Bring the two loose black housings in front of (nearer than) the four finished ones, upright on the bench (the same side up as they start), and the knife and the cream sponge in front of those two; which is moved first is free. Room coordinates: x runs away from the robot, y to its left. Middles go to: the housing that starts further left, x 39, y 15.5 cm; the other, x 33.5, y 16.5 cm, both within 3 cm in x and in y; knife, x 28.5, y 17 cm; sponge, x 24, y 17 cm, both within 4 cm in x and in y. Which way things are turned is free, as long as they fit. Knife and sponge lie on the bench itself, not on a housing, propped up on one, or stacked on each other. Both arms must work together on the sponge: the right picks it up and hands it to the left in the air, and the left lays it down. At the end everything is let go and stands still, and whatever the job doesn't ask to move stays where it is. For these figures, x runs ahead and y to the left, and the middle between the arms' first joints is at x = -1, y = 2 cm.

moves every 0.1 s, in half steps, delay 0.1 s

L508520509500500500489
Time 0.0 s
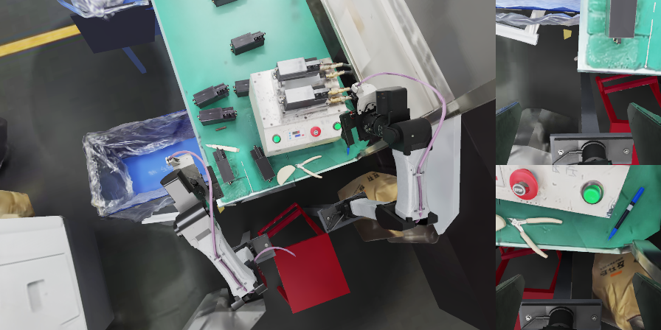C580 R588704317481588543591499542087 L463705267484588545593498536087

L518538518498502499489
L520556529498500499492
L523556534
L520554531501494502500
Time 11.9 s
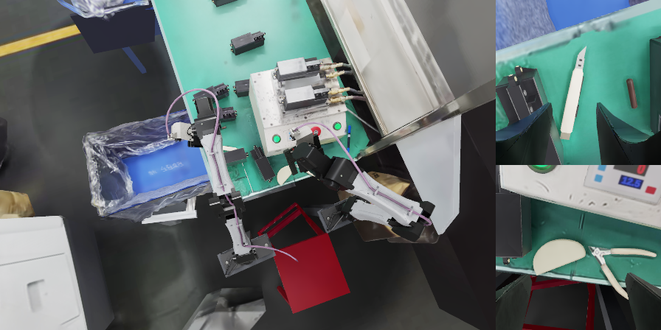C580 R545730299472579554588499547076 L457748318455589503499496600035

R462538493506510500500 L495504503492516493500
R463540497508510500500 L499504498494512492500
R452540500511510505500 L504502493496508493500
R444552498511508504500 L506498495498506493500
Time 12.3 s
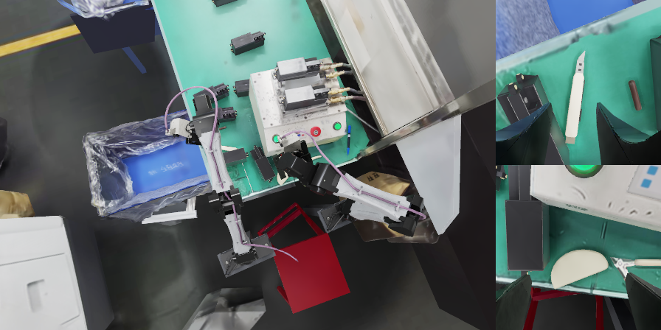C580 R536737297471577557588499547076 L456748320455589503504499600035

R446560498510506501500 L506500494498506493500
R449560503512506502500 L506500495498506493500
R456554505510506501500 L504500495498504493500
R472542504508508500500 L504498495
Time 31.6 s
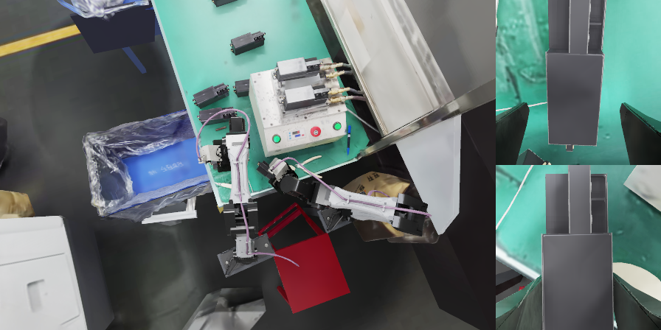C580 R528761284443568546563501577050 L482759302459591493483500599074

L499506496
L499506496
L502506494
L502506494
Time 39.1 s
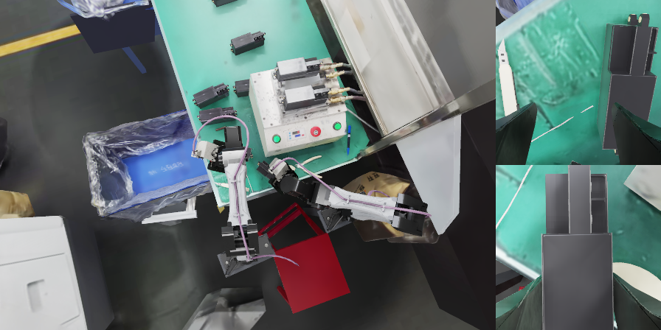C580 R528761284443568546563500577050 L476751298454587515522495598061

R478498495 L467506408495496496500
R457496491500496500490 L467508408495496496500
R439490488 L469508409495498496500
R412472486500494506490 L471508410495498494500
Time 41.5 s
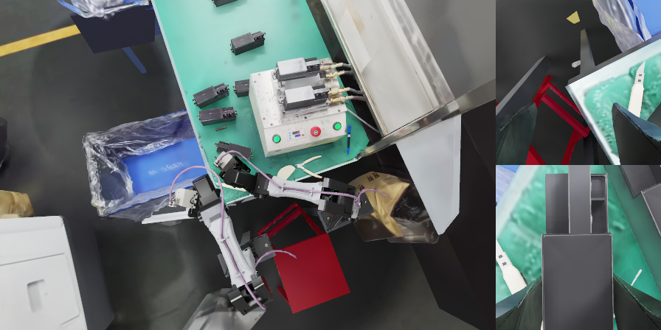C580 R482768291444570545562499578050 L461751257455589508517499599061

R479488508502496507490
R481494507501496504490
R488498505
R489500503
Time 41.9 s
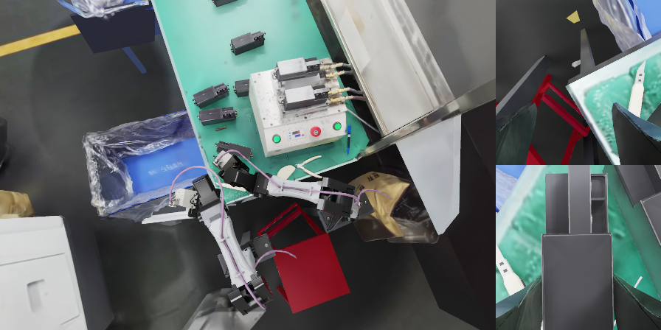C580 R481768292443568545562500578050 L461751257455589508517499599061

R489496503
R489496501
R489496501
R489496501
R489496501
R489496501
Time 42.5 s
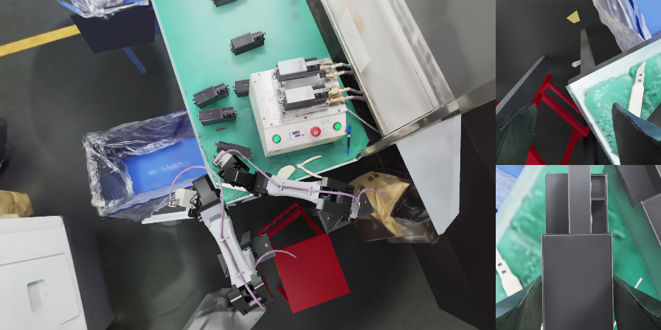C580 R481768293443568545562499579050 L461751257455589508517499599061

R489496501
R492496500
R494496500
R496496499
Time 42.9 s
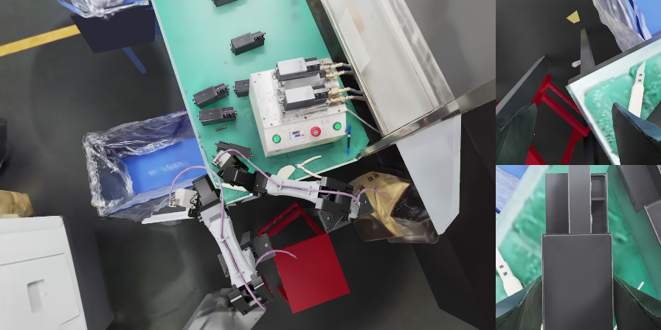C580 R480769293442569544561500579050 L461751257455589508517499599061

R498496499
R500496500
R500496500
R500496500
R500496500
R500496500
R500496500
R500496500
R500496500
R500496500501500502514
R500496500501500502509
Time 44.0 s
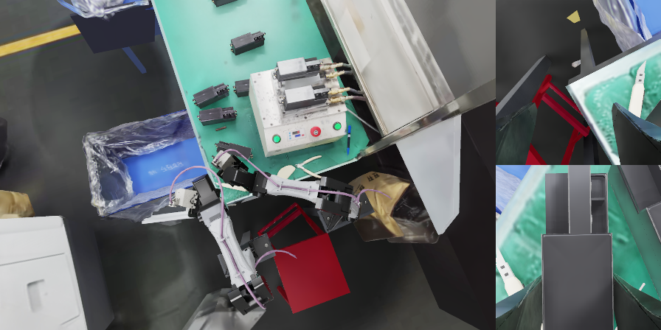C580 R480768293442568544561500580050 L461751257455589508517500599061

R502498501500500500507
R504502499
R504500499
R504502499
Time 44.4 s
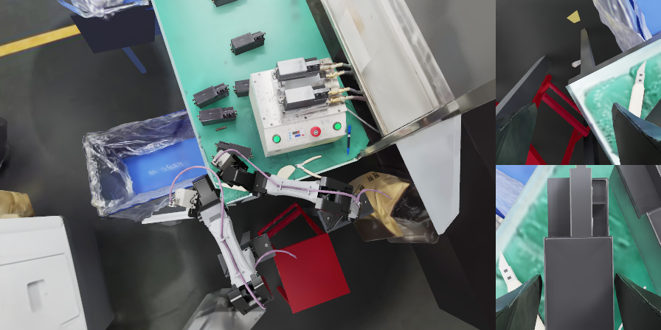C580 R479768293441567544561501580058 L461751257455589508517500599061

R504500499
R505476489501498502500
R506452479502498507500
R518436468502498507500
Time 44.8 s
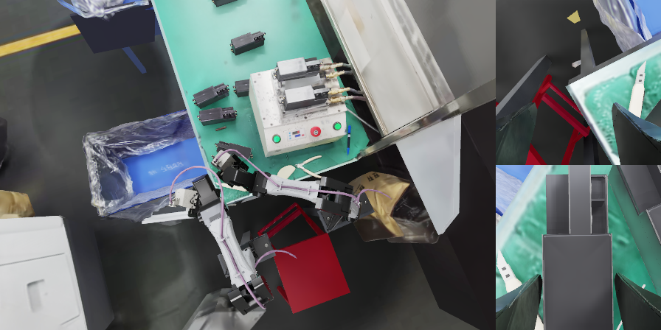C580 R480768293441568544561500580058 L461751257455589508517500599061

R532428464502498507500
R554432454501496504500
R570440450501496502500
R583462469503488503509
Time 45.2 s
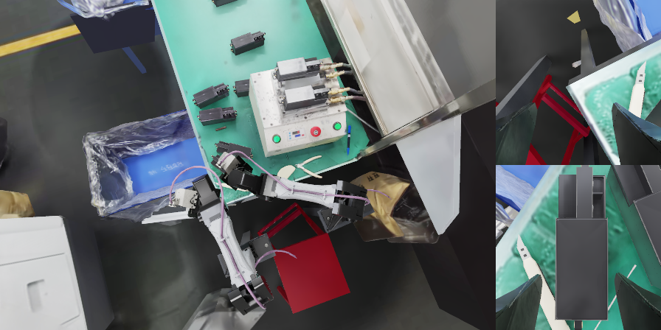C580 R485756288438565544559501581058 L461751257455589508517500599061

R586480487505482506509
R587498495507474504506
R591514505508468502500
R589520504508462502500
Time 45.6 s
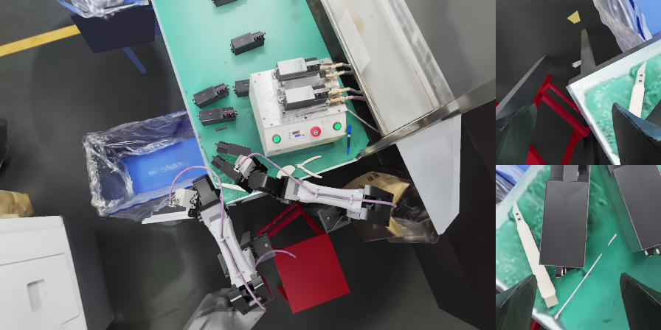C580 R498751287432561541553502585067 L461751257455589508517500599061

R574522498506462502500
R571524493505458504500
R574524489507454504500
R569524488505456504500
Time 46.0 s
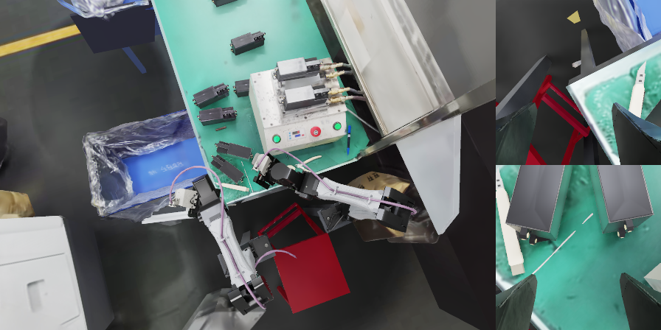C580 R512753290425558533540499592067 L461751257455589508517500599061

R567520487506454506500
R569522486506450508500
R565522485504454507500
R563520480503452509500
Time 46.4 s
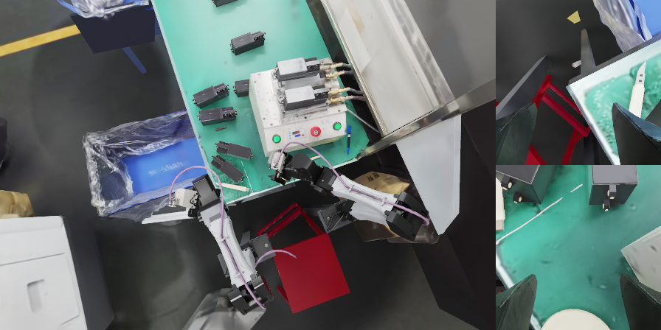C580 R524755293419555522525497597067 L461751257455589508517500599061

R568522477503448509500
R564522476501452509500
R551528472500454508500
R539530468499458510500
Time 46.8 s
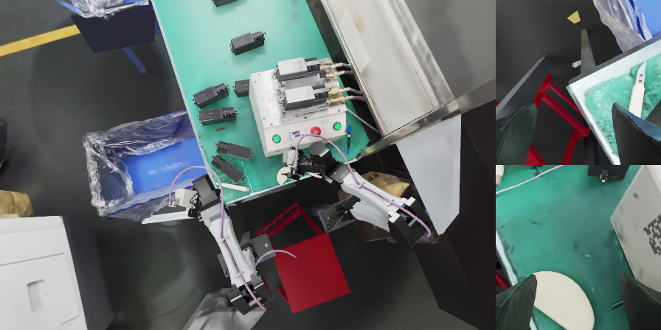C580 R536758295415553509509497600067 L461751257455589508517500599061

R535534469496464507500
R530538470494468505500
R523536472494472505500
R513524477496480505500
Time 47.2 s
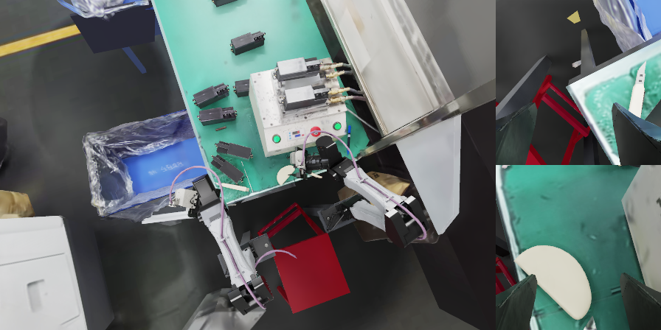C580 R542761294414551498496497600067 L461751257455589508517500599061

R507524477496484505500
R505526478494488505500
R505534478491492501500
R505534478491494501500
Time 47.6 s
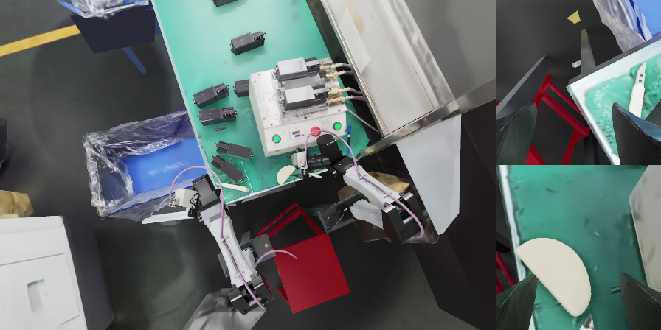C580 R543763294413550494490495599067 L461751257455589508517500599061

R506534479491494501500
R506532479491494501500
R506528479491494501500
R505520478491496501500
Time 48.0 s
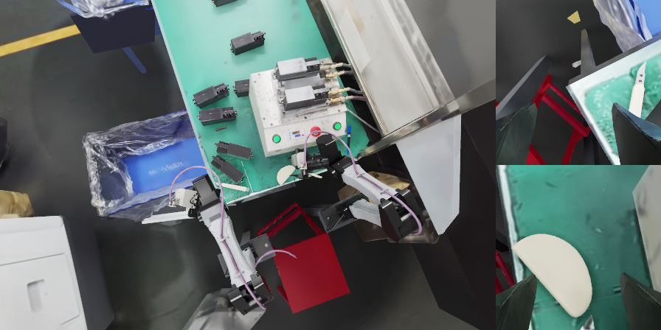C580 R543765294413549493489495599067 L461751257455589508517500599061

R505518478491496501500
R505516478491496501500
R505516478491496501500
R503512484494496500500
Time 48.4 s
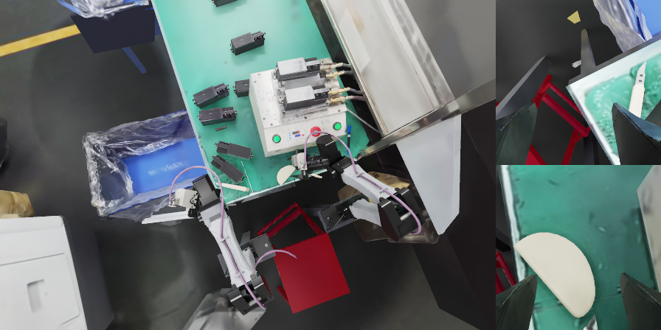C580 R543767293413549491488497599067 L461751257455589508517500599061

R501506490
R501502496
R501504496
hold
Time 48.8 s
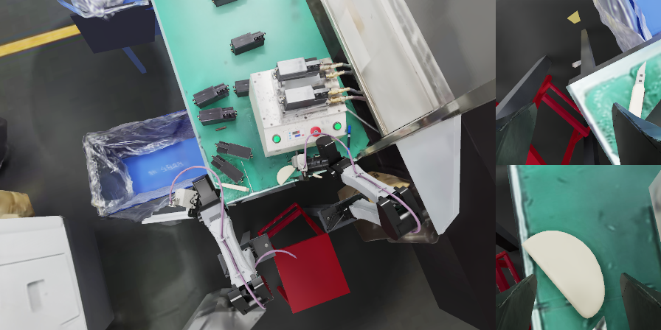C580 R543767292413549489487499599067 L461751257455589508517500599061

hold
hold
hold
R502514501
R502528501
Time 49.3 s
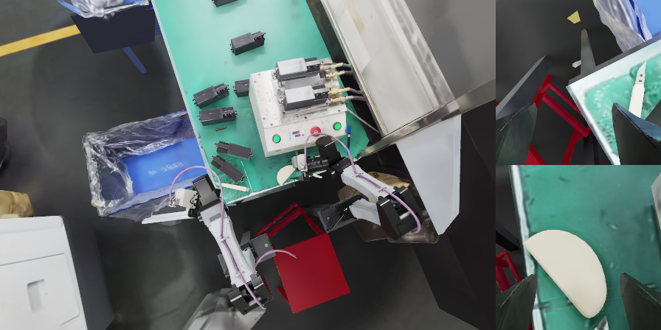C580 R543768291413549489487498599067 L461751257455589508517500599061

R505534497
R506526495
R502518499
R500516500
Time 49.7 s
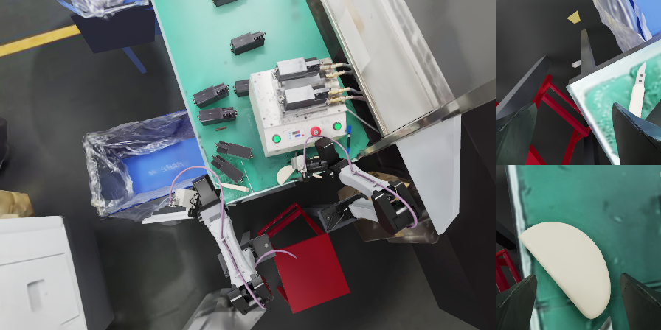C580 R544773291413549489487499599067 L461751257455589508517500599061

R500516500
R501518498
R500518500
R500518500
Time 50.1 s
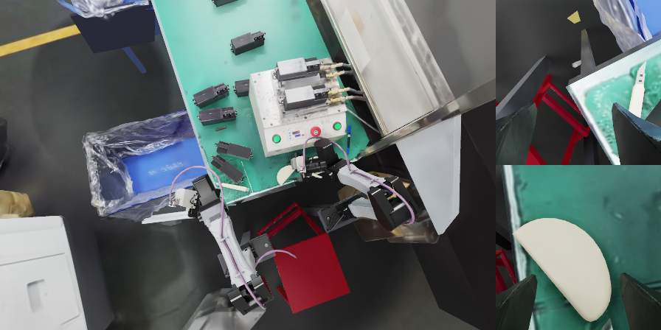C580 R544775291413549489487498599067 L461751257455589508517500599061

R500512500
R501508498
R502506499
R502508499
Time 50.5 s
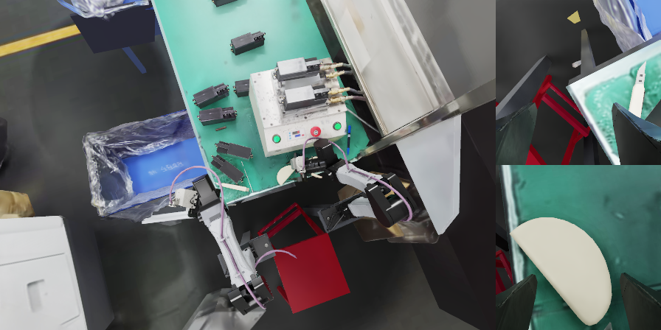C580 R543776291413548489486498599067 L461751257455589508517500599061

R502508499
R504508499
R504508499
R504506499
R504506499
R504506499
R504506499
R504506499
R502506499
R502506499
R502506499499502498493
R502504499498502499493
R496476511506502502486 L512500514500498494500
R490448526513502506486 L524502530498496487500
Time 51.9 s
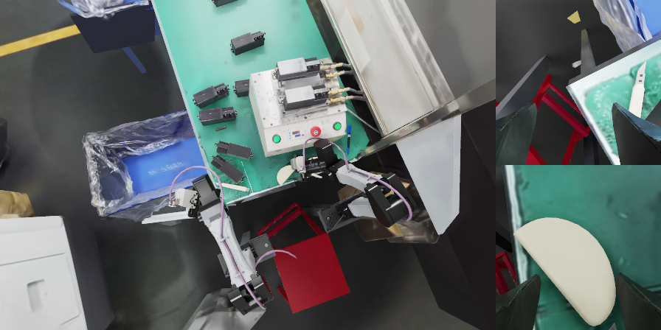C580 R543777291413547488486500599059 L461751257455589508517500599061

R489448530517502507486 L522498530500496487500
R476426524516500509486 L538492545506488481500
R466402515515496513486 L557490547508482473500
R442396499512502516486 L569494555510478467500
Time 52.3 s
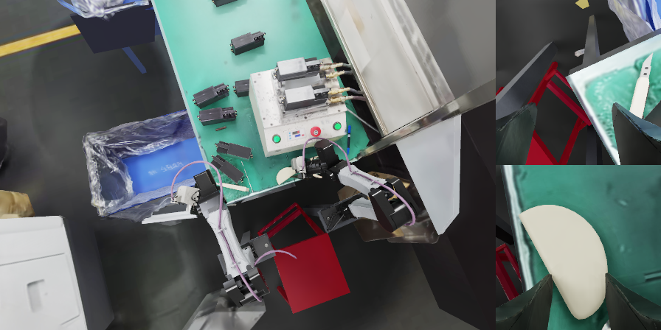C580 R546776290415552491489500599038 L464754259462592500514505599061

R420404482509508517486 L573498556511474466500
R425428473500512515493 L564494551511476470500
R431442466491518510493 L561494548511476472500
R428448468491522508493 L560496542509478471500
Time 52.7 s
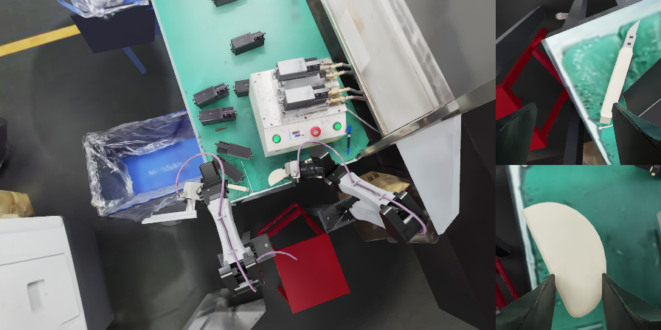C580 R536766287413550495491494599036 L473756264475597497504504600061

R420440469493524510490 L563498540509478469500
R434440482496522513490 L553496533508482473500
R427432492498522514490 L554490535510482474500
R420426496499520516490 L556486536510482474500
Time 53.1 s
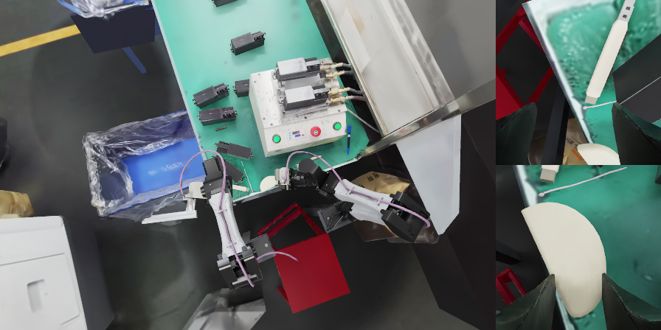C580 R528766280415553501499497600035 L480758267487599496495503600061

R411420496500516519490 L555486538510484474500
R418424500500516519490 L550486534510484476500
R434430503501512517490 L541484531510488482500
R446438500501510517490 L541486529510488482500
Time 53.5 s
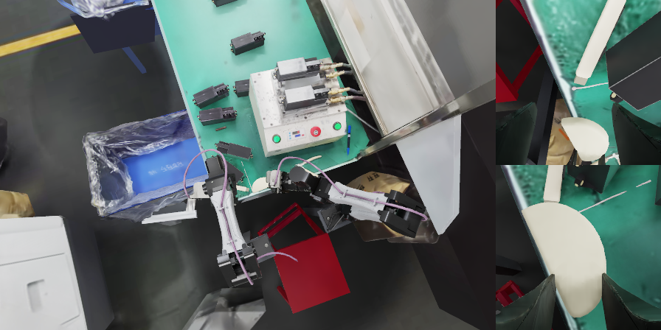C580 R520763278416553508508497600035 L486758269497600498489502599061

R453444498499508516490 L540488527508488481500
R456450495500506515490 L541490523506488479500
R456448495499504516490 L540492521506488481500
R456444495499502516490 L538494520506490481500
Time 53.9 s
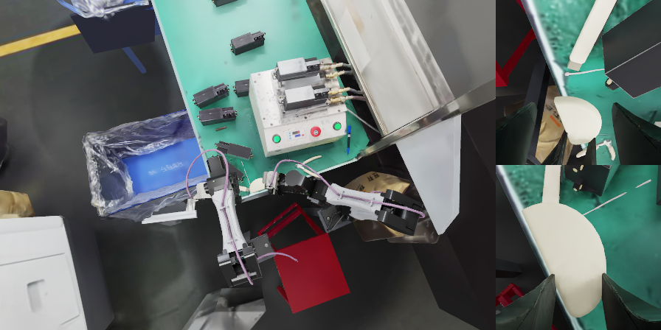C580 R518764277417555512513497599035 L490758271503600499483501599061

R457442497500500519490 L536496519505490483500
R457438497500498519490 L534496519505490483500
R459440498500496519490 L535498517503490482500
R459440496500496519490 L530500511503492484500
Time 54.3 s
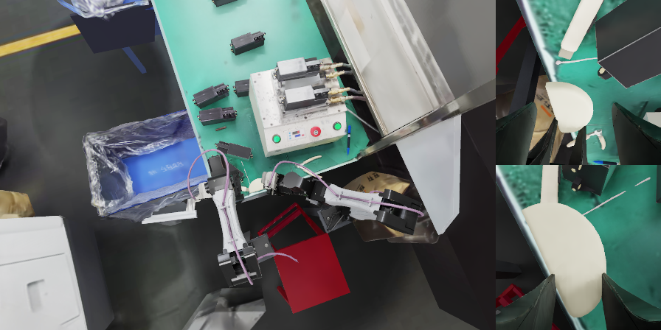C580 R517764277418556514515497599035 L492758273508600502479499598061

R461440497500494519490 L525500508500496487500
R462440495500494519490 L522500503499498489500
R468450496501494517490 L520500502499498491500
R481466494498496512490 L520498504500498492500
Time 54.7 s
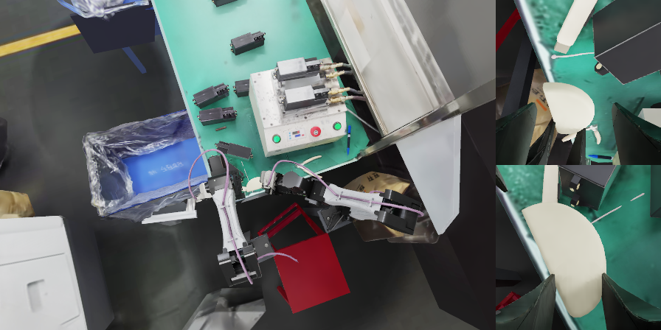C580 R514761278416552515516497599035 L493758274510599503477499597061

R490480493498496508490 L518498501500498492500
R495486494 L515498500500498494500
R497488497 L510500501
R498488499 L506500500
